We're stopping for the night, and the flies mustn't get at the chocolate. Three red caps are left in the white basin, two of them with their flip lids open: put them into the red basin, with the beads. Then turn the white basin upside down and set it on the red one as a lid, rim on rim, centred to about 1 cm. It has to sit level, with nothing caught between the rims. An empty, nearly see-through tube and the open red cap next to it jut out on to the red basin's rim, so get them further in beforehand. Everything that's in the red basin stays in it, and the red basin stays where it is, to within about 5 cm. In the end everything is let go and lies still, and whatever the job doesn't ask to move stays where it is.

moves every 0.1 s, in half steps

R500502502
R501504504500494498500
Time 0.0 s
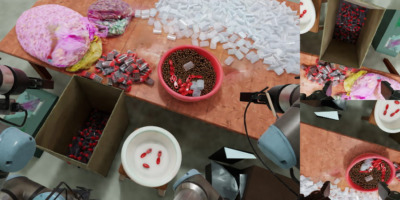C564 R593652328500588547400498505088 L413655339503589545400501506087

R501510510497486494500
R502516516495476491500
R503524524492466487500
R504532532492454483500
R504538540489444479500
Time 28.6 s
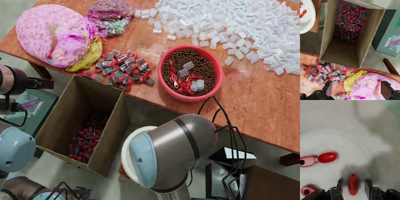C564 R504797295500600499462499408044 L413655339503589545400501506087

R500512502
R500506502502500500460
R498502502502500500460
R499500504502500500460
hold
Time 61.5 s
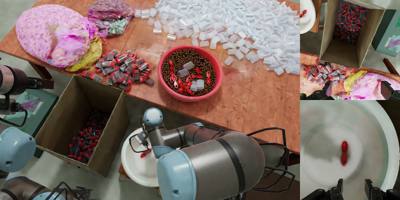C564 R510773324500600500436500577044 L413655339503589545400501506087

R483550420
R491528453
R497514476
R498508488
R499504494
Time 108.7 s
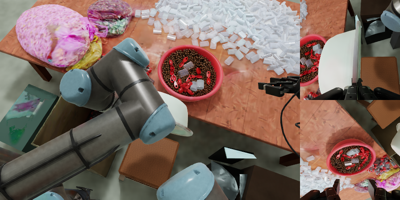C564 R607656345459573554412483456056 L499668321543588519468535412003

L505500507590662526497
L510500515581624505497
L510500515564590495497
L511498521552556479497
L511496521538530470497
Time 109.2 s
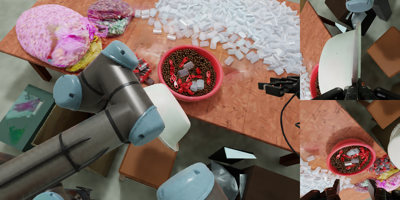C564 R607656345459573554412483456056 L500668323550583523428555458003

L511496521528514468497
L511496521521506465497
L511498521517502465497
L511498519516500468497
L510498517514500470497
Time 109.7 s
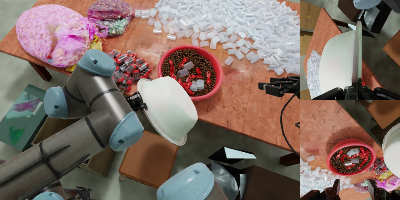C564 R607656345459573554412483456056 L502668326565570530437572471003

L508498515514500472497
L508498513513500474497
L506498511511500476497
L506498511511500478497
L505498509509500481497
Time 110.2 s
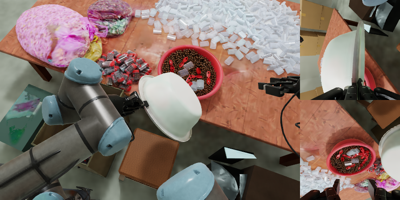C564 R607656345459573554412483456056 L503667328574558534447581476003

L505498509508500483497
L505498507506500485497
L503498508506500487497
L503498506506500487497
L503498506506500487497
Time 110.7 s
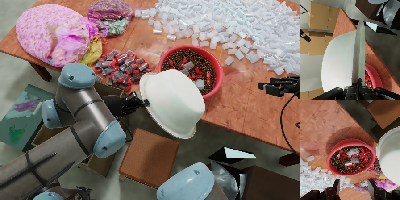C564 R607656345459573554412483456056 L504667330578551536454586479003

L503498506506500485497
L503500508506500485497
L503500508506500485497
L503500508506500485497
L505498507506500487497
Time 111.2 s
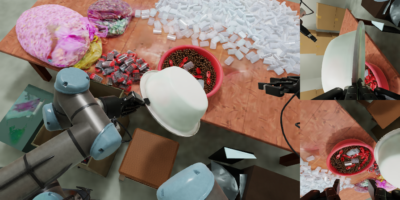C564 R607656345459573554412483456056 L505667331582543538461590482003

L505498505506500487497
L503498504505500489497
L502500502503500492497
hold
hold
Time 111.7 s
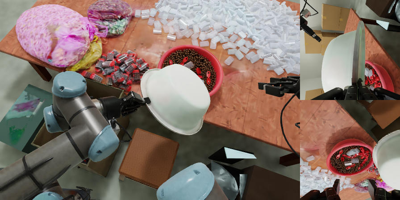C564 R607656345459573554412483456056 L505667332584538538465592484003

hold
hold
L503502506
L515506518502498498497
L532514540503496495497
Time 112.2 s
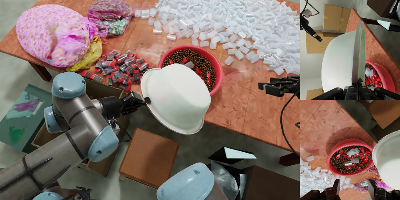C564 R607656345459573554412483456056 L506667332585537539467593485003

L552524565505494491497
L569536591508492487497
L585546613509490481497
L595558632513488478497
L599570646515488474497
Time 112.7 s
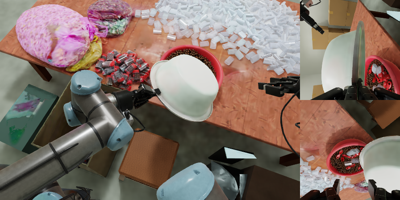C564 R607656345459573554412483456056 L516673346585528544475596487003

L596582654516486471497
L591592657516486471497
L580600656516486471497
L567606648516486471497
L556606638516488473497
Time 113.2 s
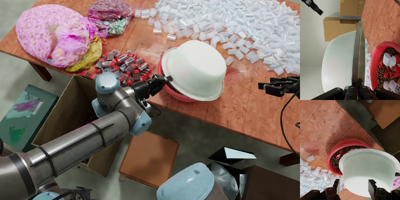C564 R607656345459573554412483456056 L530686369585511551490599494004

L542602625516488473497
L531596609515490476497
L521586590513490480497
L512572571510492482497
L507554551509494489497
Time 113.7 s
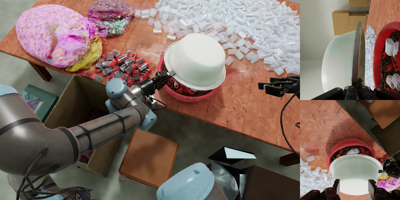C564 R607656345459573554412483456056 L534699384583497556502600502004

L505536534505496493497
L503522520
L502512512
L501506508
L503504506
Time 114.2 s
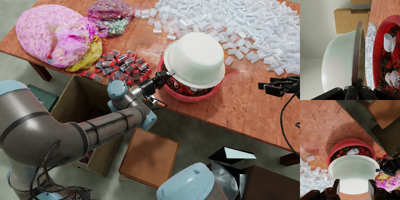C564 R607656345459573554412483456056 L534703387582494557505600504004

L503502504
L502502502
hold
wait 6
L500510502
L498520502500500498497
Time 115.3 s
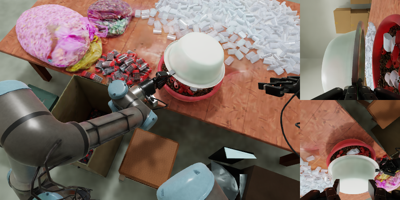C564 R607656345459573554412483456056 L535703387582494557505600504004

L499532504
L499540504501500496497
L499542504
L499542504
L498538502
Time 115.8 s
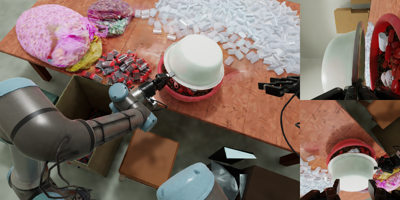C564 R607656345459573554412483456056 L535708388582493557506600504004

L498536502
L498532500
L498530500
L496526501495500507497
L496524499491500511497
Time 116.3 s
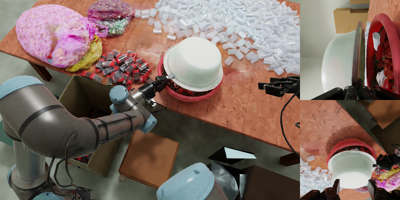C564 R607656345459573554412483456056 L535713388582493557506600504004

L496522499487500520514
L498516500483500525506
L500512500480500529511
L500512502478500531511
L500510500478500533500
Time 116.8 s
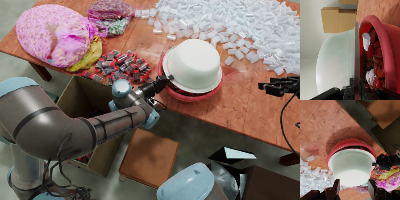C564 R607656345459573554412483456056 L534716388582509557493600495012

L498510500476500534507
L498510498476500534508
L496510499476500534507
L494506497476500534510
L491504495476500534508
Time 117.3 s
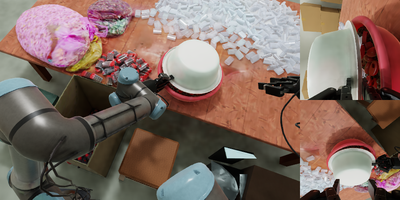C564 R607656345459573554412483456056 L534718388579528555477596484021

L491500495476500534508
L491498495476500534507
L493496495478500531509
L494498497478500531508
L494496497480500529508
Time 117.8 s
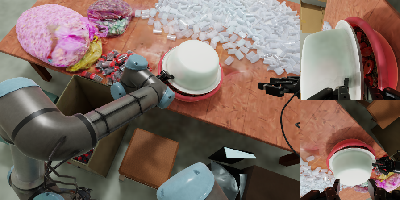C564 R607656345459573554412483456056 L533718387572549550460587472031

L494494497480500529508
L494494497482500527508
L494494497483500525508
L495496497485500520508
L495496497488500518507
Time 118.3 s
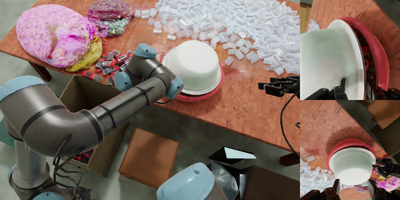C564 R607656345459573554412483456056 L532717387565562545449579465040

L489494493492500513500
L482492488495500509500
L475488483
L469486480
L456472472
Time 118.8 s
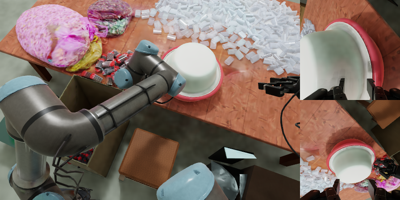C564 R607656345459573554412483456056 L530716385561567543445574462044

L445462465
L429446453
L416432445
L407422438
L402416435
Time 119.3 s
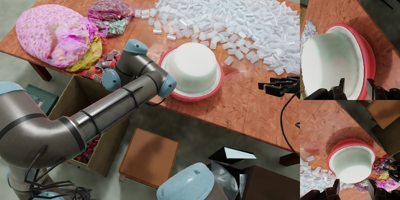C564 R607656345459573554412483456056 L521709379561567543445574462044

L422434448
L446454463
L469474478
L482488488
L491494495
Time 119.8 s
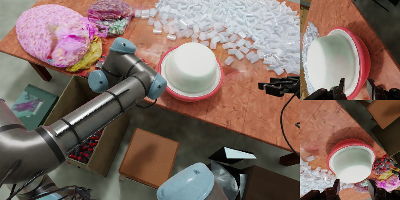C564 R607656345459573554412483456056 L512701373561567543445574462044

L496498499
L498498498
L498500500
hold
hold
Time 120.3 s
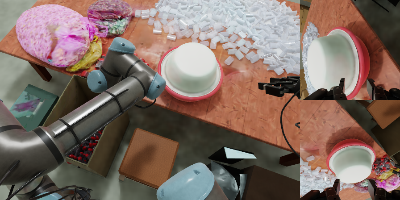C564 R607656345459573554412483456056 L511701372561567543445574462044

hold
hold
hold
hold
hold
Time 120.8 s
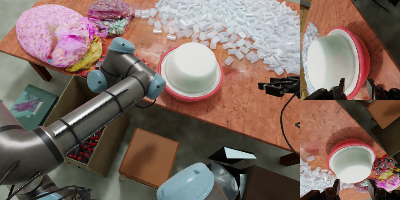C564 R607656345459573554412483456056 L511701372561567543445574462044

hold
hold
hold
hold
hold
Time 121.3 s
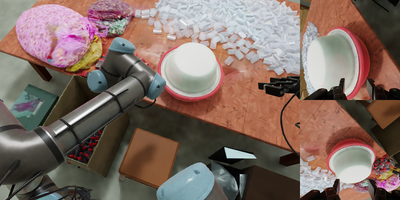C564 R607656345459573554412483456056 L511701372561567542445574462044

done
